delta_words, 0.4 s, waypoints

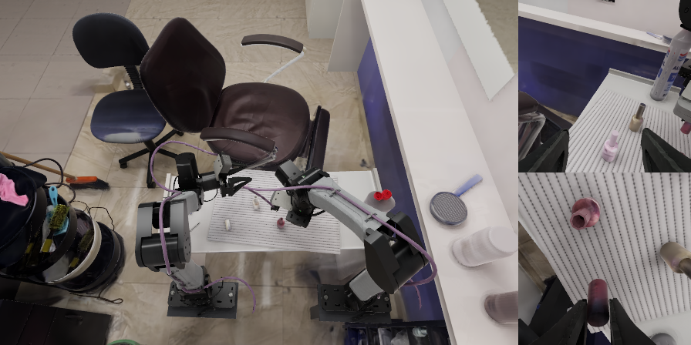R 109 862 303, 0 100 -1, 39 0 92, 15. L -61 793 426, 95 10 29, 30 -17 -94, 51. Camera 974, -2 88 48, 100 2 0

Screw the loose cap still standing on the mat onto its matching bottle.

R left 31 up 16 away 8 ccw 26 close 15 L right 0 tipaway 0 open 1
